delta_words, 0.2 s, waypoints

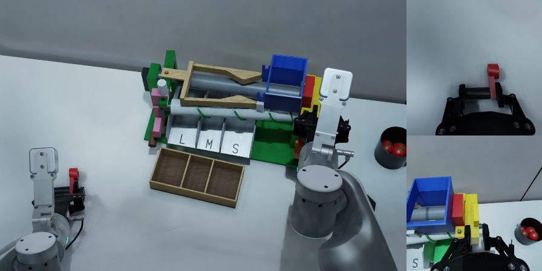R 200 855 522, 21 49 84, 98 -6 -20, 17. L -264 1025 457, -9 64 76, 99 -1 13, 43. Camera 1043, 0 87 49, 100 0 0

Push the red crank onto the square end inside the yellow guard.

R right 0 open 1 L right 0 close 43
